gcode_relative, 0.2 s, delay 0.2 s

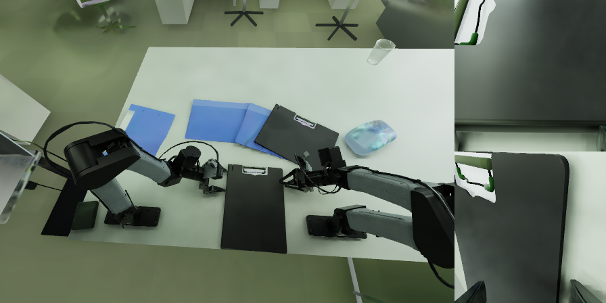R 151 -206 30, 3 80 -60, -1 -60 -80, 49. L 157 43 13, -2 -86 -51, -100 1 1, 82. Camera -85 -1 727, 46 4 -89, 5 -100 -2

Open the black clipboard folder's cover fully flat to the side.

T1 G91 G1 X-0.9 Y1.6 Z0.6 A1.2 B-0.6 C0.5 S49.6
T2 G91 G1 X-0.3 Y0.1 Z0.1 A0.0 B0.0 C0.0 S82.5
